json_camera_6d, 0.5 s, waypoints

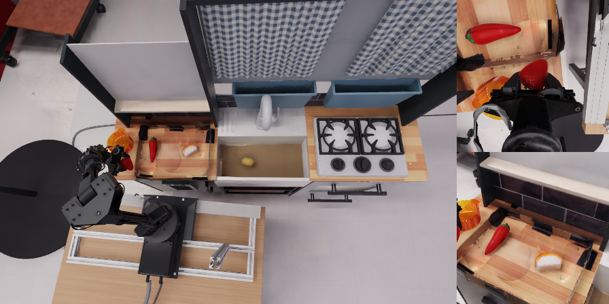R -353 35 834, 15 18 97, -18 97 -15, 38. Camera 850, -6 -28 -96
{"arm": {"position": [-0.353, 0.035, 0.834], "rotation": [0.972, 0.157, -0.177, -0.185, 0.971, -0.155], "gripper": 0.038}}

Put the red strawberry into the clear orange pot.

{"arm": {"position": [-0.396, -0.045, 0.844], "rotation": [0.976, 0.172, -0.131, -0.201, 0.945, -0.257], "gripper": 0.000}}
